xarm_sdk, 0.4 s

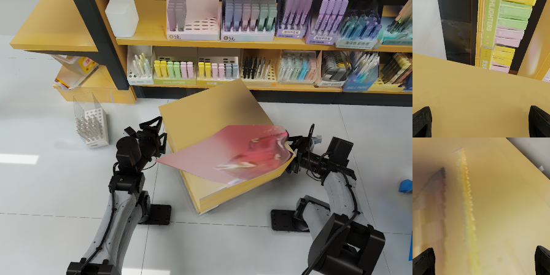R 215 -191 138, 54 79 -28, -28 -14 -95, 79. L 261 220 169, 93 -32 -20, 24 8 97, 76. Camera -166 40 857, 50 3 -87, 5 -100 0
right.set_servo_cartesian([215.0, -191.2, 138.3, -106.5, 8.5, -36.8])
right.set_gripper_position(685)
left.set_servo_cartesian([261.5, 219.6, 169.4, 101.9, 8.6, 72.9])
left.set_gripper_position(661)

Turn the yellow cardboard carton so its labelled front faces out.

right.set_servo_cartesian([189.0, -169.2, 140.0, -105.9, 14.3, -34.1])
right.set_gripper_position(686)
left.set_servo_cartesian([258.6, 196.1, 186.1, 98.3, 8.2, 65.0])
